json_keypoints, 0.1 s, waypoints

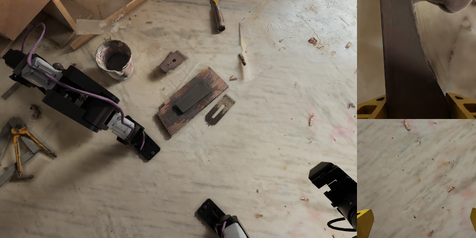R 278 -275 304, 49 1 -87, -1 -100 -1, 94. L -67 557 89, 0 27 -96, 100 4 1, 49. Camera 36 35 820, 16 16 -97, 71 -71 0
{"right": {"points": [219.2, -275.4, 408.8, 278.0, -217.5, 304.5, 277.1, -331.9, 303.3]}, "left": {"points": [-67.6, 524.9, 204.3, -32.6, 558.4, 89.1, -101.8, 555.5, 88.1]}}

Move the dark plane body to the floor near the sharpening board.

{"left": {"points": [-68.2, 525.4, 247.8, -56.0, 568.4, 135.6, -82.6, 567.5, 135.6]}}
